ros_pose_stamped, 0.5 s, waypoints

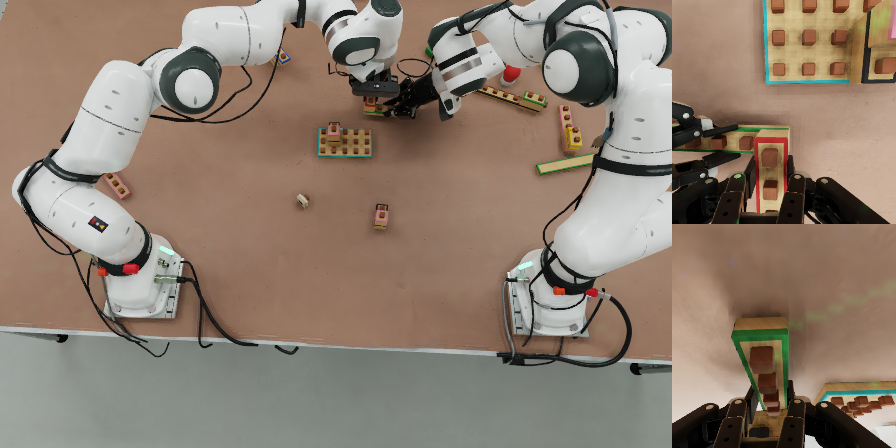R 492 -115 26, -2 73 -68, -100 -1 1, 31. L 507 -61 62, 6 3 -100, -1 100 3, 32. Camera -307 -3 1138, 36 2 -93, 5 -100 -1
right_pose: {position: {x: 0.4925, y: -0.1152, z: 0.0257}, orientation: {x: -0.651, y: 0.645, z: 0.289, w: 0.277}}
right_gripper: {position: 0.0314}
left_pose: {position: {x: 0.5069, y: -0.0611, z: 0.0620}, orientation: {x: -0.003, y: 0.999, z: 0.015, w: 0.030}}
left_gripper: {position: 0.0318}

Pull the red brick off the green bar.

right_pose: {position: {x: 0.4790, y: -0.1278, z: -0.0063}, orientation: {x: -0.657, y: 0.653, z: 0.279, w: 0.254}}
right_gripper: {position: 0.0001}
left_pose: {position: {x: 0.5049, y: -0.0612, z: 0.0500}, orientation: {x: -0.003, y: 0.999, z: 0.012, w: 0.032}}
left_gripper: {position: 0.0000}
